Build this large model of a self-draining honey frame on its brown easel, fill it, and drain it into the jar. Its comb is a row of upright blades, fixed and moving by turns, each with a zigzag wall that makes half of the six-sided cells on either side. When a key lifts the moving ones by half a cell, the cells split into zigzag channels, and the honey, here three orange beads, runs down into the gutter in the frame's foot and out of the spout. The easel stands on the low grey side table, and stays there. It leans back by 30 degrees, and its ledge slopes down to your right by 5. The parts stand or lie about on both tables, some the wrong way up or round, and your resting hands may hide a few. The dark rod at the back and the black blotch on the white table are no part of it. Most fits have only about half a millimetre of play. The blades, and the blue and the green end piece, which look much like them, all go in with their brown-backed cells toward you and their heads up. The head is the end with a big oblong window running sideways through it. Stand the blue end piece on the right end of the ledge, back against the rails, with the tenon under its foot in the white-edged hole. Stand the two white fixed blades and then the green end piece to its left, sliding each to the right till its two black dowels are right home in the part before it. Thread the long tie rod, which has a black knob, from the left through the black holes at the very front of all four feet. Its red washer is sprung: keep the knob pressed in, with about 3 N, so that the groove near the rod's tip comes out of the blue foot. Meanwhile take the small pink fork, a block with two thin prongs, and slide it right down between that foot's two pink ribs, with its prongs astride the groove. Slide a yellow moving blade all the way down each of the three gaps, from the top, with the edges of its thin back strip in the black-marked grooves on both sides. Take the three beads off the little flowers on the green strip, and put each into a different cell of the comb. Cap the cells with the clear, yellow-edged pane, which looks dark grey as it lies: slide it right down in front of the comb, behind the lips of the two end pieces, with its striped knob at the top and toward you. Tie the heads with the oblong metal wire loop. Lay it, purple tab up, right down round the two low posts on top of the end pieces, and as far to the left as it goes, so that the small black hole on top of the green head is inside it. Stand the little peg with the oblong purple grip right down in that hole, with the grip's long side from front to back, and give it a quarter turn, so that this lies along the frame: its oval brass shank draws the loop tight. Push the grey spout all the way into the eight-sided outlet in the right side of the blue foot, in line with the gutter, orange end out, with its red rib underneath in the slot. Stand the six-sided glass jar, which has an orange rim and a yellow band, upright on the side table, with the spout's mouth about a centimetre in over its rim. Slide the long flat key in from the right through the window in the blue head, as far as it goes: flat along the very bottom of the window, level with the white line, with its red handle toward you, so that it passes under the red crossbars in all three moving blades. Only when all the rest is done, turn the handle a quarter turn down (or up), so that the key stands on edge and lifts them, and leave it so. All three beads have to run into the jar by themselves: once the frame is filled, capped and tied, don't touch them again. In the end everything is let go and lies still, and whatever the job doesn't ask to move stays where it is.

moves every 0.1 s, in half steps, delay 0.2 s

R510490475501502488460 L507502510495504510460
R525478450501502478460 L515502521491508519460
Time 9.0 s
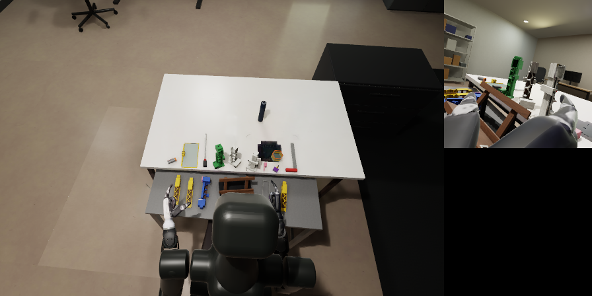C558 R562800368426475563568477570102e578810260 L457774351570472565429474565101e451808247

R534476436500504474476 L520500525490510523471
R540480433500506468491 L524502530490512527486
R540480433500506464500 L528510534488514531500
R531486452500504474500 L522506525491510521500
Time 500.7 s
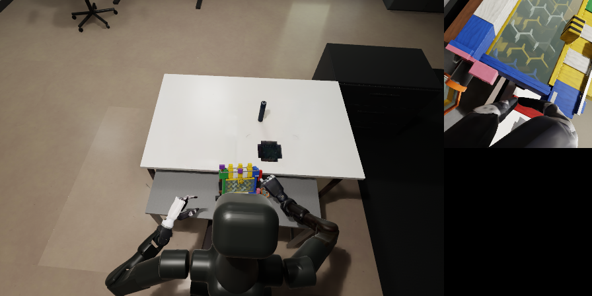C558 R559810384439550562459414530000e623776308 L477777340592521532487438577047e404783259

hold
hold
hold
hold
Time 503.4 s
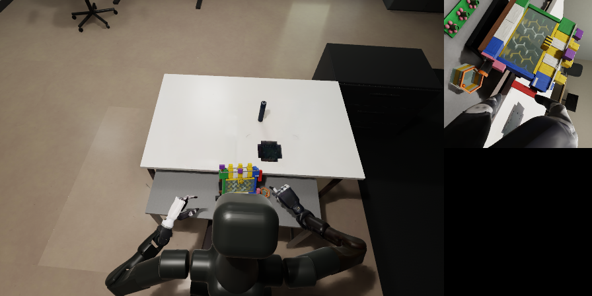C558 R572795364439551561459414530044e641764289 L477777340592521532487438577047e404783259

R502498502
hold
hold
hold
hold
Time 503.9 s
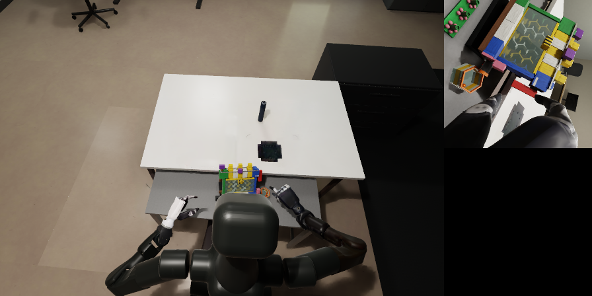C558 R572795364439551561459414530044e641764289 L477777340592521532487438577047e404783259

hold
hold
hold
hold
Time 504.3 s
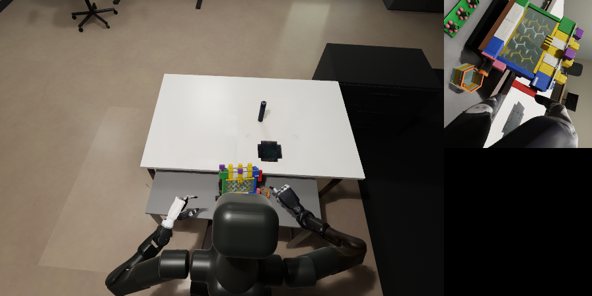C558 R572795364439551561459414530044e641764289 L477777340592521532487438577047e404783259

hold
hold
hold
hold
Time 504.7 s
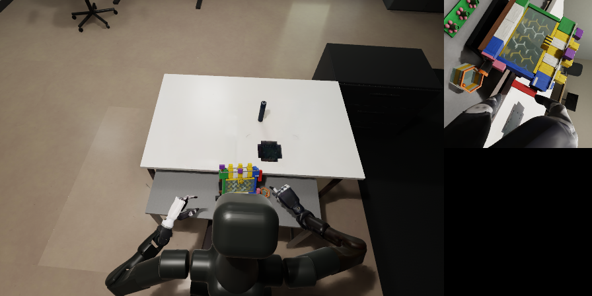C558 R572795364439551561459414530044e641764289 L477777340592521532487438577047e404783259

hold
hold
hold
hold
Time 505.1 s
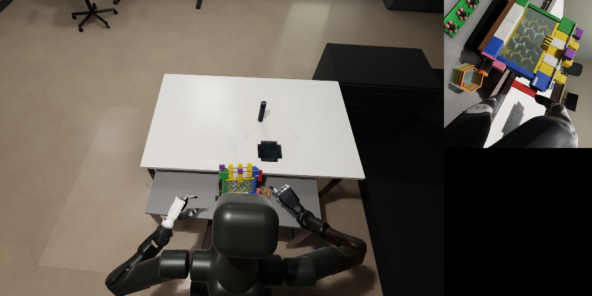C558 R572795364439551561459414530044e641764289 L477777340592521532487438577047e404783259

done
